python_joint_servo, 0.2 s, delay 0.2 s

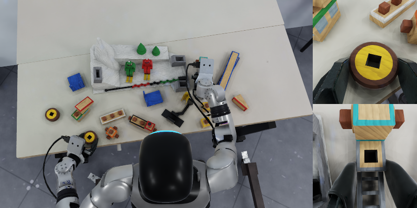R joints -50 -22 5 15 58 60 -42, 404 -163 23, 70 -9 -71, -14 -99 0, 31. L joints 40 50 25 -7 -39 -5 -40, 169 279 12, 78 -38 -50, -43 -90 1, 51. Camera -32 36 1013, 31 -1 -95, -4 -100 0
right.servo_j([-0.875, -0.386, 0.081, 0.269, 1.007, 1.040, -0.727])
right.gripper.move(0.031)
left.servo_j([0.702, 0.866, 0.431, -0.117, -0.686, -0.084, -0.699])
left.gripper.move(0.051)

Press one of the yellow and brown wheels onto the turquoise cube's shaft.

right.servo_j([-0.864, -0.420, 0.076, -0.058, 1.102, 1.240, -0.872])
right.gripper.move(0.017)
left.gripper.move(0.037)
